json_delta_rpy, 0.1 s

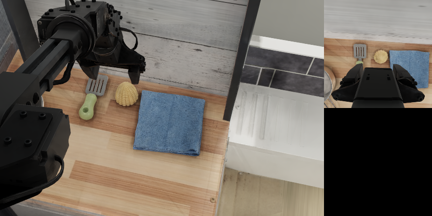R 382 33 90, 22 -1 -97, 7 -100 2, 56. Camera 12 -129 607, 53 13 -84, 23 -97 0

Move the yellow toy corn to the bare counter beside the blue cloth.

{"arm": {"position": {"x": 3.4, "y": 0.0, "z": -3.0}, "rotation": {"roll": 0.1, "pitch": -0.7, "yaw": 0.7}}}
